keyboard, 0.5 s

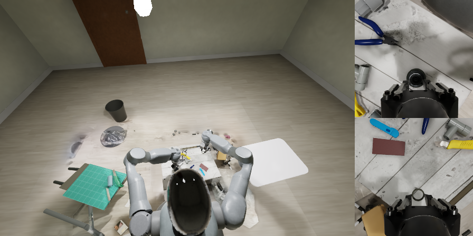R 224 1289 644, 0 100 0, -82 0 57, 28. L -55 1318 491, 0 100 0, -73 0 -69, 30. Camera 1340, -2 76 65, 100 3 0

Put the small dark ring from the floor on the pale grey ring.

R> x13 L> z18
